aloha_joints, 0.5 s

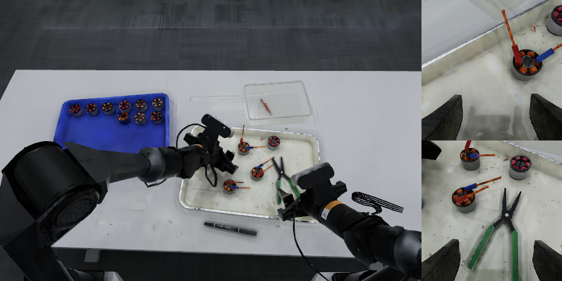R joints 24 73 -3 1 -23 0, 219 -189 77, 65 29 -70, 41 -91 1, 67. L joints -42 111 -53 -31 -7 23, 339 -12 52, 52 -40 -76, -62 -78 -2, 60. Camera -7 -8 718, 49 3 -87, 1 -100 -3
[-0.734, 1.929, -0.928, -0.535, -0.129, 0.401, 0.61, 0.423, 1.273, -0.056, 0.012, -0.403, 0.005, 0.67]

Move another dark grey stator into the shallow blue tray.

[-0.794, 1.999, -0.996, -0.504, -0.178, 0.335, 0.61, 0.423, 1.273, -0.056, 0.012, -0.403, 0.005, 0.69]
